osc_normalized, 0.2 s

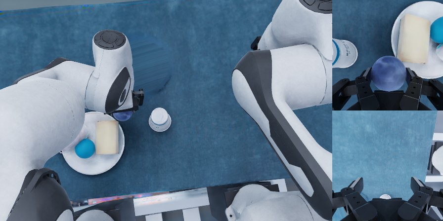R 323 -246 300, -4 -2 -100, -100 -1 4, 85. L 358 112 77, -24 8 -97, 0 100 9, 59. Camera 125 10 994, 22 -3 -97, -15 -99 0

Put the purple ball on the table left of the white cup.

[0.000, 0.000, 0.000, 0.000, 0.000, 0.000, -1.00, -0.003, -0.003, -0.053, 0.003, 0.001, -0.003, 0.57]
